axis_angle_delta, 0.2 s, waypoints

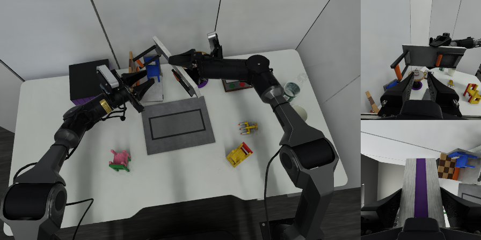R 499 -25 283, 28 94 -18, 12 -22 -97, 84. L 489 67 258, 50 -87 -1, -87 -50 2, 32. Camera 109 12 860, 36 -4 -93, -12 -99 0

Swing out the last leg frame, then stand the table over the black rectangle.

right position: 0.1 -0.2 0.0; rotation: 0.38 0.84 0.38 0.2; gripper: 6.8
left position: -2.0 -3.1 0.8; rotation: -0.45 -0.74 -0.50 0.8; gripper: 3.2
